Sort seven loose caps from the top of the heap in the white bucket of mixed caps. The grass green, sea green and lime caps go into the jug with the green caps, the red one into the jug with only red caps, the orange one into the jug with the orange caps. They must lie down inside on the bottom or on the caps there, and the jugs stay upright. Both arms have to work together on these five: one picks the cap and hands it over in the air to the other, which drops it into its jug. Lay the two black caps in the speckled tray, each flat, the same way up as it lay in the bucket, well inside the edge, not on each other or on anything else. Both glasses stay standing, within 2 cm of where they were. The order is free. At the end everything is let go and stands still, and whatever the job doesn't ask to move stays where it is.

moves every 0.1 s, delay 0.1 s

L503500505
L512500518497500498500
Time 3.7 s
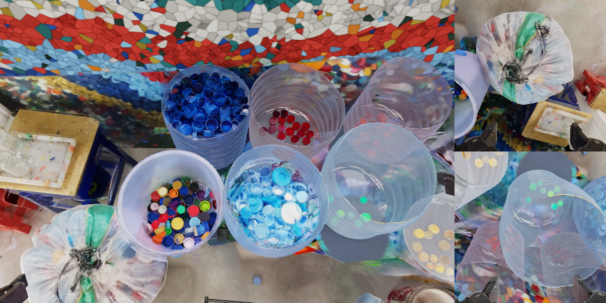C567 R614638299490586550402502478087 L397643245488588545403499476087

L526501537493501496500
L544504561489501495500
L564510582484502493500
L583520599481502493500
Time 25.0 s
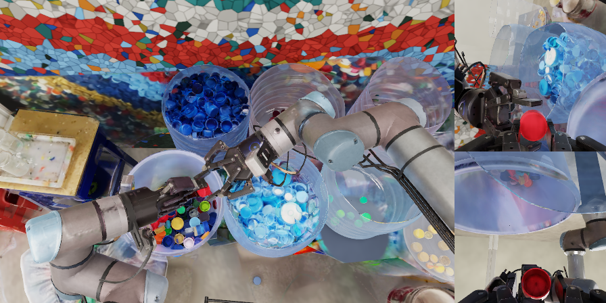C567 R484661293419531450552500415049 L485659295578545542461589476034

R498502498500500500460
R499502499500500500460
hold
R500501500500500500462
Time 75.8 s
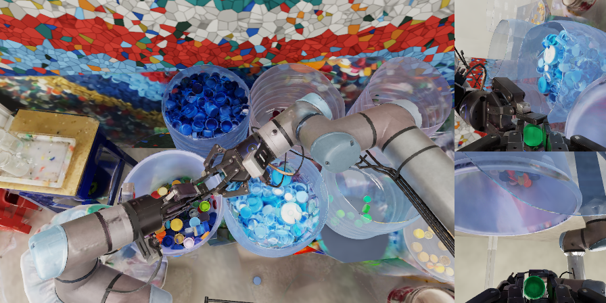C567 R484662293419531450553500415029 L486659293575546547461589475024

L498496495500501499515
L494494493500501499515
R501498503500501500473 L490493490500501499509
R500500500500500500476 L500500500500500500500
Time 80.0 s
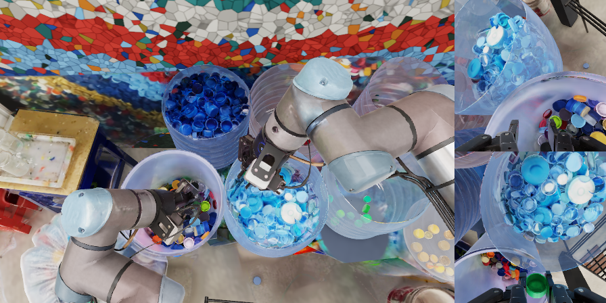C567 R511660299470593480553499415024 L478684290547585523447548430039

R520494504513500480490 L496521499483486507500
R518494503511500482490 L497519499485487507500
R520494504512500481490 L497520499484485507500
R521494504513500480490 L497521499484484508500
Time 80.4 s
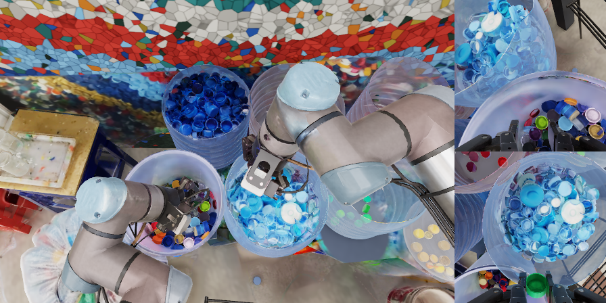C567 R515660300485598490553499415024 L478689290540590516453535419039

R518494503511500482490 L497519499486486507500
R520494503512500481490 L497520499486484507500
R520494503512500480490 L497521499485483507500
R519495503511500482490 L497519499487484507500
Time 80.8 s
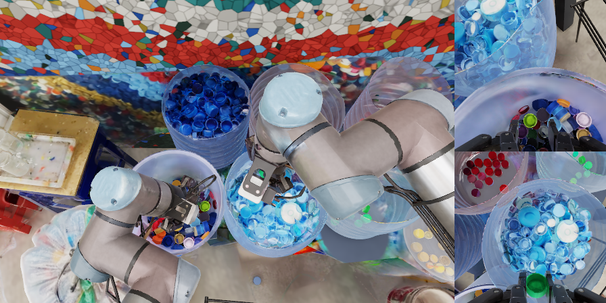C567 R520658301501600500553499415024 L477693290533594509463522410039

R520495504511500482490 L497521499486483507500
R521495504512500481490 L497522499486482508500
R519495504511500483490 L497520499488484507500
R520495503511500483490 L497521499488483507500
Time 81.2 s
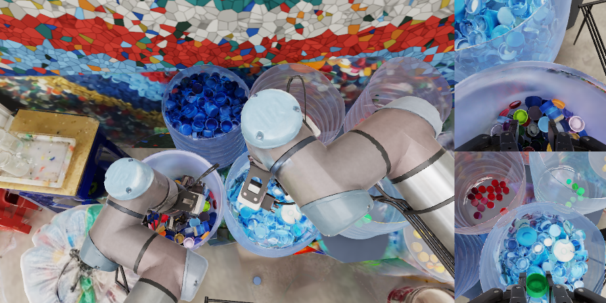C567 R526657303516598510552500415024 L477698290527596502475509404039

R521496503510500482490 L497522498488482507500
R521497503509500483490 L497521498489483507500
R522496503509500484490 L497522499489482506500
R522497503509500484490 L498523499490482505500
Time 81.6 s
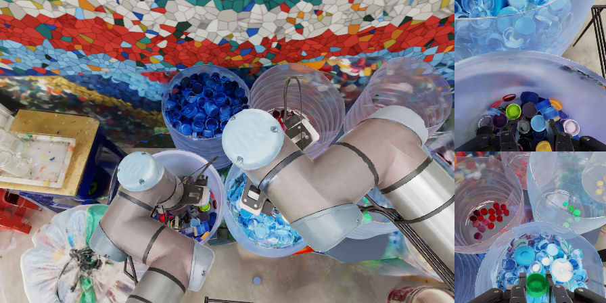C567 R531656304530594519552500415024 L476703290522598496489499401039

R522497503509500485490 L498523499491483505500
R519497502507500488490 L498520499493485504500
R518496502506499490490 L498519499494487503500
R516496501505499493490 L498517499496488502500
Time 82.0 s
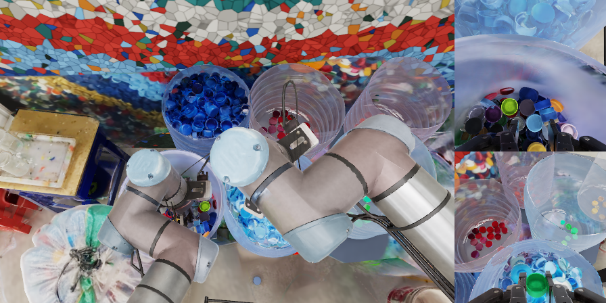C567 R536655305541588525552500415024 L475708290519598492504491400039

R516497501504499494490 L499517499497489501500
R515497501503500495490 L498516499497490500500
R513497501503500496490 L498516499497490500500
R512497501502500497490 L498515499497491500500
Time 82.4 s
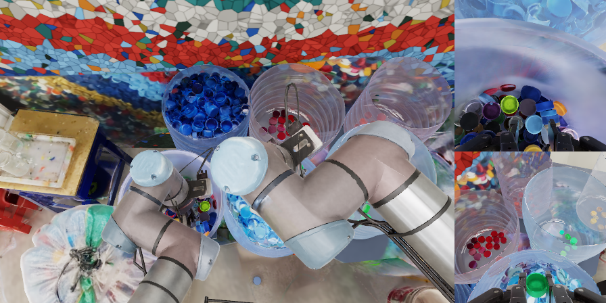C567 R540655305546584528553500415024 L475712290519598491513488402039

R511497501502500497490 L498513499498492500500
R510498501 L498512498498493500500
R510498501 L498511498498494500500
R509498501 L498510498498495500500
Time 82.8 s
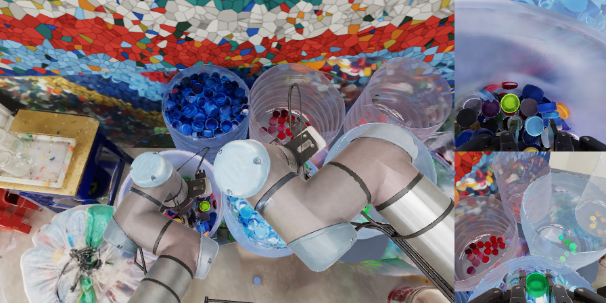C567 R542654306548582530553500415024 L475715290520598491520487403039

R508499501 L499509498499496500500
R507499501 L499509499499496501500
R506499501 L499508499499497501500
R506499501 L499508499499497501500
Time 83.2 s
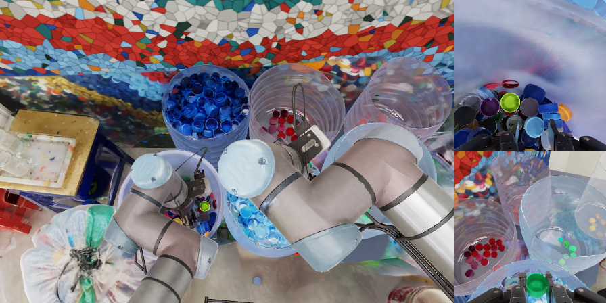C567 R544654306549582530553500415024 L475717290520598490523486404039

R505499500 L499507498
R504499500 L499506498
R503499500 L499506498499498500500
R502499500 L499506498
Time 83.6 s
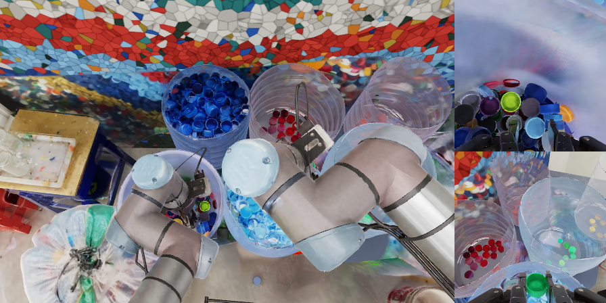C567 R546654306549582530553500415024 L475718290520598490525486404039

L499506499
L499506499499498500500
R501499500 L498506499
L498505499499498500500
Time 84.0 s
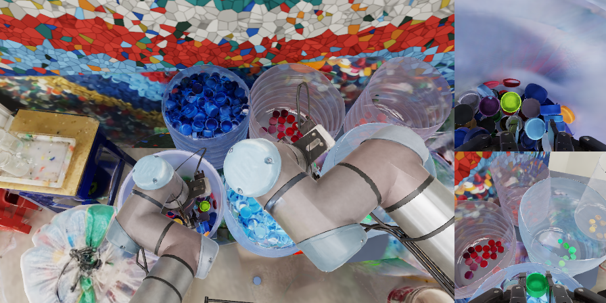C567 R546654306549582530553500415024 L475719290520598490526485405039

L498505498499498500500
R501500500 L498505498
L499505498499498501500
L499505498
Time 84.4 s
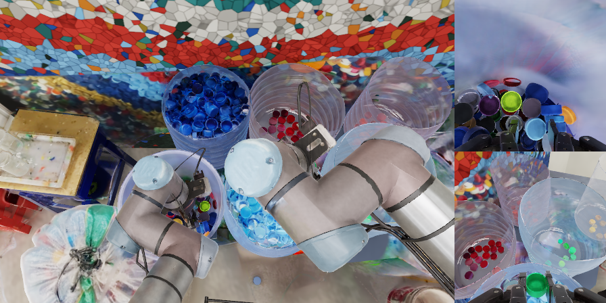C567 R546653306548582530553500415024 L475720290520598490528485405039

L499504499
L499503499
L499502499
L499502499
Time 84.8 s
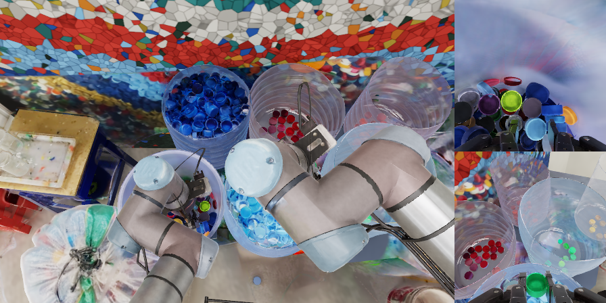C567 R546653306548582530553500415024 L475721290519598490529485406039

L499501499
L499501498
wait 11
R506500501 L502504501501498498500
R512499502 L503508501501497497500
R512499502 L503508501501497497500
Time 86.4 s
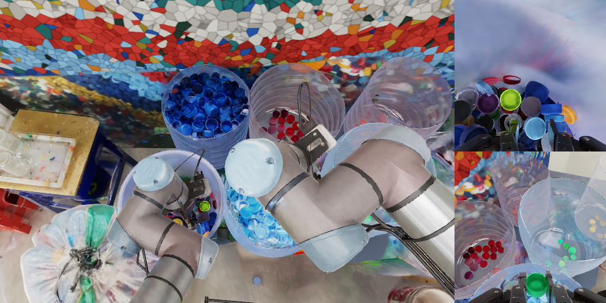C567 R547653307548582530553500415024 L475721289520598490529485406039

R516498502 L504511501501496496500
R518498502 L504513501501495496500
R520498502 L504514500501496496500
R522498503 L503514499501497497500
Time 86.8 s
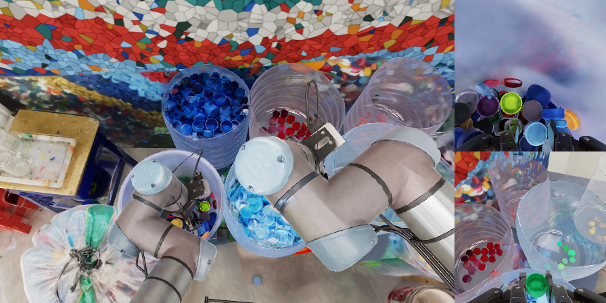C567 R550653307548582530553500415024 L476723290523597492532485406039

R524498503 L503514499
R524498503 L503514499
R519498503 L502511499
R519498503 L502511499
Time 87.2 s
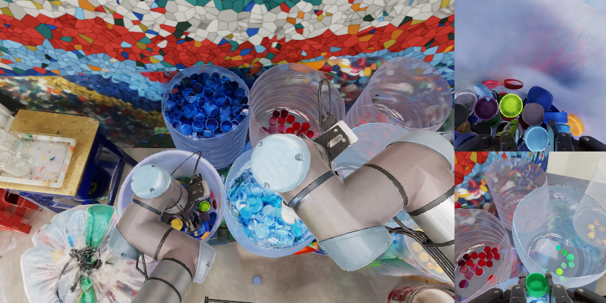C567 R556653308548582530553500415024 L477726290525597494533485407039

R520498503 L502511499
R521499503 L502512498
R523499503 L502512498
R518500502 L502509498
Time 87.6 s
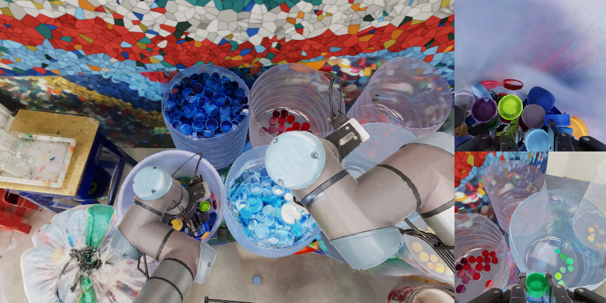C567 R560652309548582530553500415024 L477728290525597494533485407039

R519500502 L502509499
R519500502 L502509499
R515500502 L502508499
R517500502 L501506499
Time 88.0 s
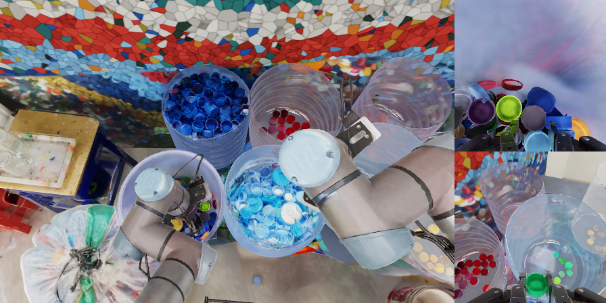C567 R565652310548582530553500415024 L478730289525597494533485407039

R519500502 L501504499
R521500503 L502503500
R523501503 L503503501
R524501503 L505503501
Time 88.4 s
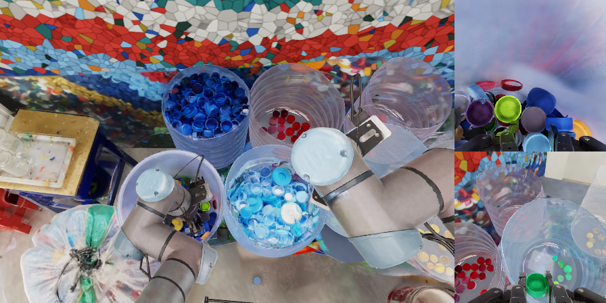C567 R569652310549582530553500415024 L478731289525597494533485407039

R524502503 L506503502
R518501502 L506502502
R518502502 L504501502
R519502502 L503501502
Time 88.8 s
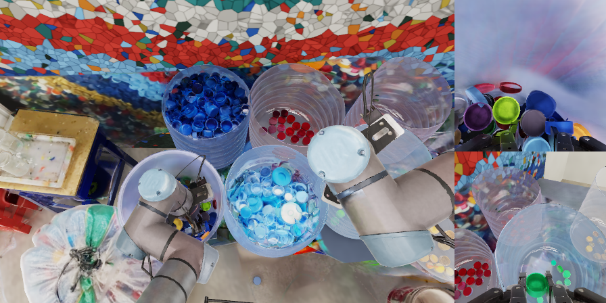C567 R575652311549582530553500415024 L479731290525597493533485407039

R515502502 L502501501
R517503502 L501501501500500500461
R518503502 L501501501500500500461
R520504503 L500501501500500500461
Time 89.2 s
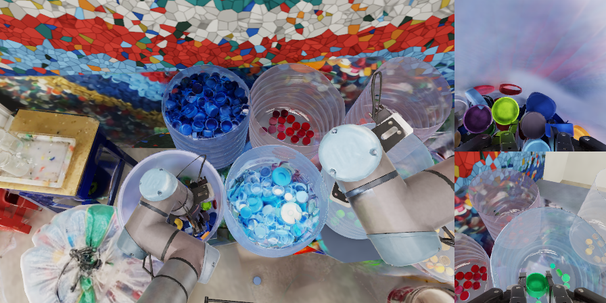C567 R579653312549582530553500415024 L480731290525597493533485407039

R522505503
R523506503 L500500500500500500468
R523507503 L500500500500500500468
R523508503 L499494500499499500468
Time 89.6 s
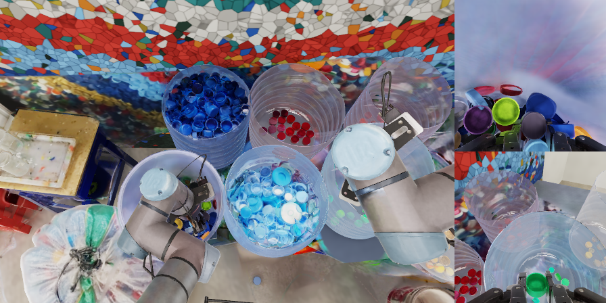C567 R584654313549582530553500415024 L480732290525597493533485407032

R523509503 L498489500
R523510503 L497483501499498500490
R522511503 L496478501499497500490
R522511503 L496476501499497500490
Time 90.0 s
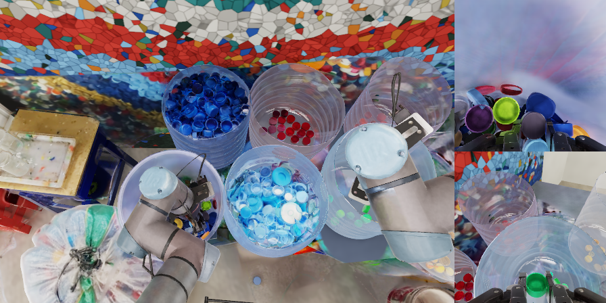C567 R589656314549582530553500415024 L480730290525597493534484407032

R521511502 L497476501499497500490
R520512502 L494477502498493501490
R520513502 L490478504498488501490
R519514502 L487479505497485501490
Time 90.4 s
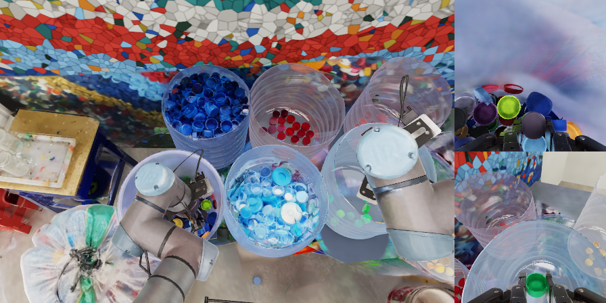C567 R594659314549582530553500415024 L479725290525597493537483409032

R516512502 L488483505497486501490
R515514502 L487483505496483501490
R514515502 L486483505495481502490
R511512502 L489486504496484501490
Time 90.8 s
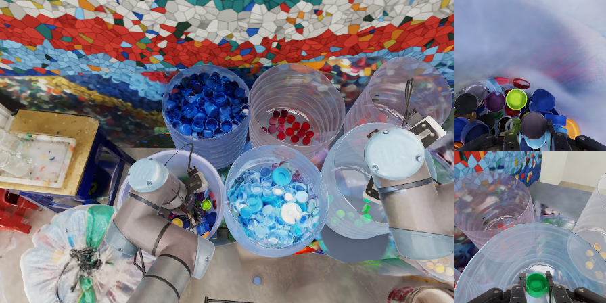C567 R599662315549582530553500415024 L476721291525597493548481415032

R511514502 L488485504496482502490
R511515502 L488485504495480502490
R509513501 L490487504496483501490
R507509501 L489486504495480501490
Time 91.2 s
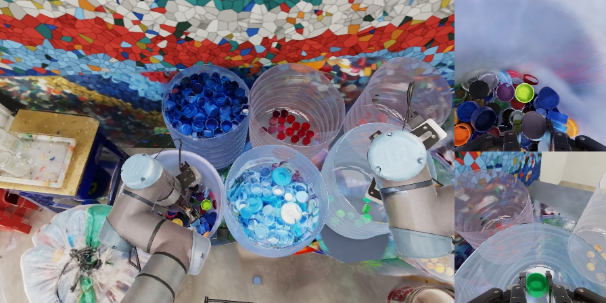C567 R601665316549582530553500415024 L473717292525597493561479424032

R504506500 L488484505495478502490
R502503500 L490487504496482501490
L489485504495479502490
L488484504495476502490
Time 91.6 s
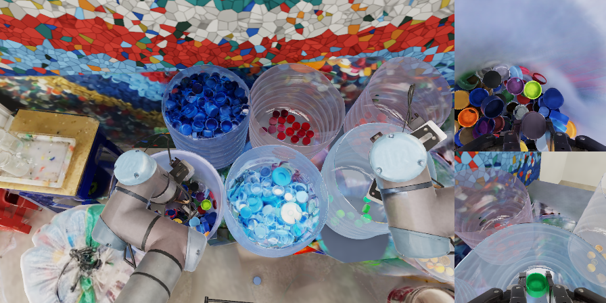C567 R603667316549582530553500415024 L471714293525597493573477436032

R500500500500500500526 L486483505494473502490
R500500500500500500526 L485481505493470502490
R500500500500500500526 L485481506493468503490
R500500500500500500526 L485480506493467503490
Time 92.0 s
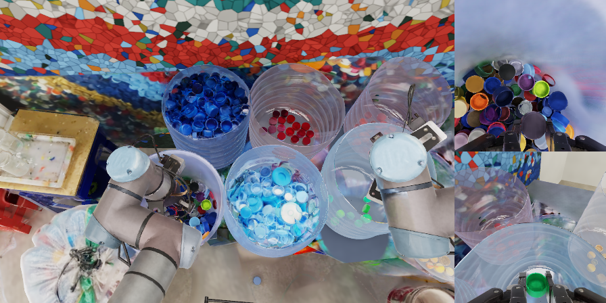C567 R603667316548582530553500415026 L468711295525597493585475454032

R500500500500500500521 L485480506493467503490
R500500500500500500506 L485480506493467504490
R498494499 L484480506494467504490
R496489498 L484480506494467505490
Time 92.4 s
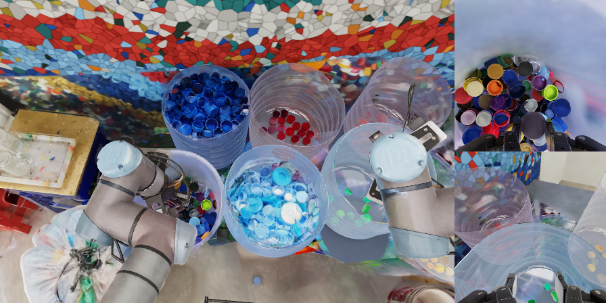C567 R603667316548582530553500415049 L464707296524597494595475481032

R495483497 L484480506495467505490
R493478497 L484479506495466506490
R493476496 L484479506496467506490
R493476496 L484479506496467506490
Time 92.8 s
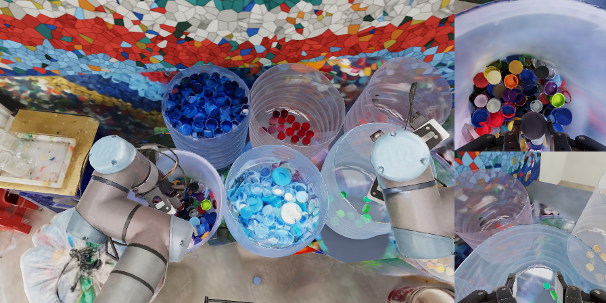C567 R602664315548582530553500415049 L461702297521598496597479509032

R494481497 L488483505497475505490
R494480497 L488483505498475505490
R494480497 L488483505498475505490
R495482498 L489485504499479504490
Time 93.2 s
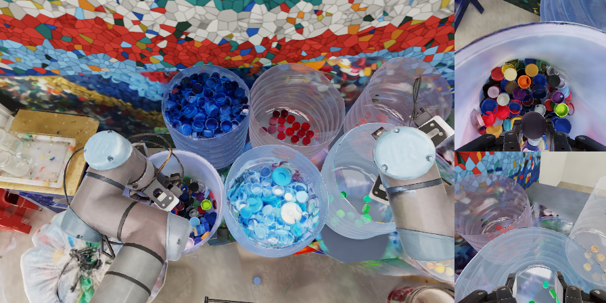C567 R600659314548582530553500415049 L457698299517598497593484532032

R495482497 L488484504499478505490
R495482497 L487483504500478505490
R495483498 L488484504500479505490
R496487498 L487482505500479505490
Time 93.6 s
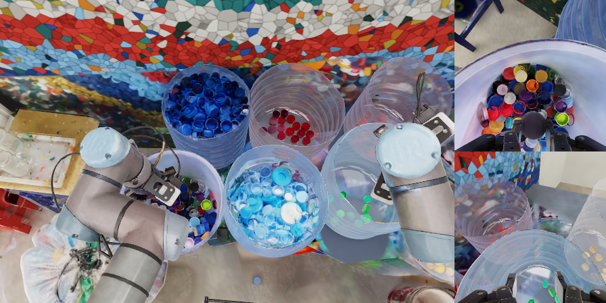C567 R599655313548582530553500415049 L455695300514599499586488549032

R497491499 L486481505500480505490
R498495499 L486480506501480506490
R499497500 L488483505501483505490
R499498500 L488483505501487505490
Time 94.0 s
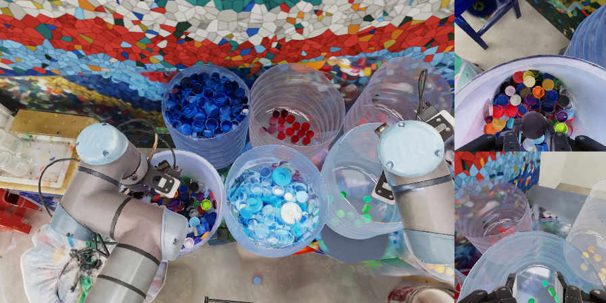C567 R599653313548582530553500415049 L451691301509600501577492563032

R499498500 L488483504502491504490
L488483504502494504490
L488483504502495504490
L489484504502496504490
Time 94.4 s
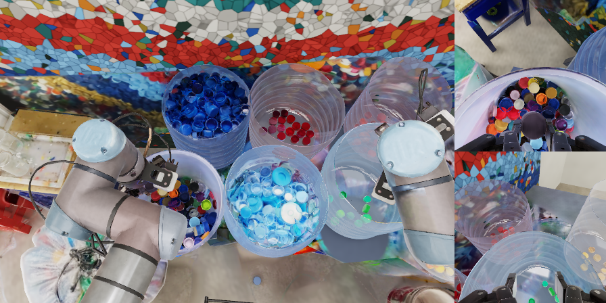C567 R598652313548582530553500415049 L449687302505600503571494570032

L489485504502496504490
L491487503501497503490
L492488503501498503490
L492488502
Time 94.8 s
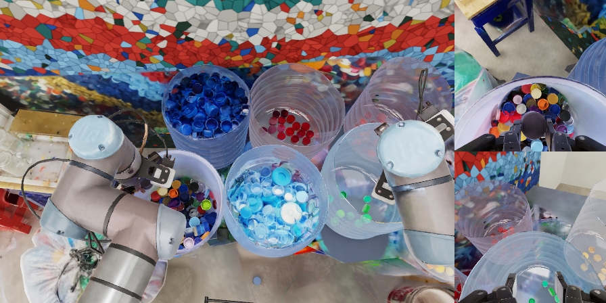C567 R598652313548582530553500415049 L446684303502600504569496572032

L493489502
L493490502501500502490
L494491502
L494491502
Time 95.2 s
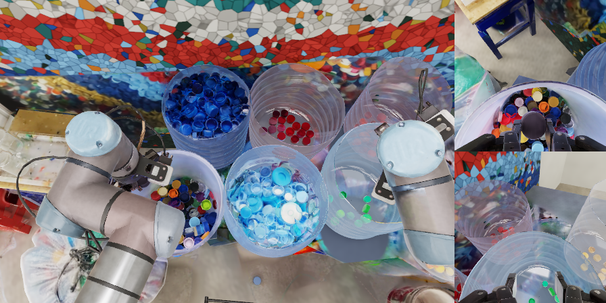C567 R598652313548582530553500415049 L445682304500600504569497572032

L494492501
L495492501
L495493501501500501490
L496493501
